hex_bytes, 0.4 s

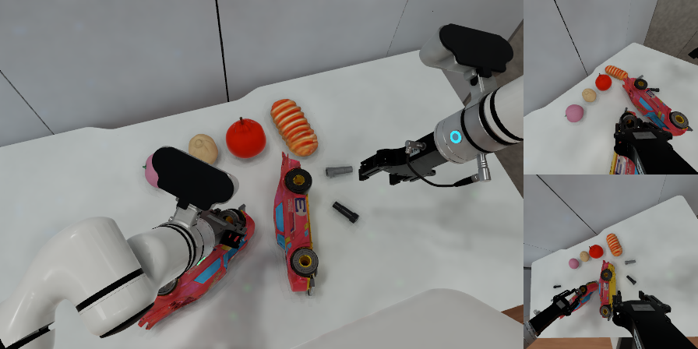R 176 535 269, -34 93 15, 94 34 3, 49. L -57 611 226, 22 85 48, 88 5 -48, 37. Camera 748, 0 89 45, 100 0 0

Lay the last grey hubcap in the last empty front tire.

80080080080080080031E8397F9867800800800FE4
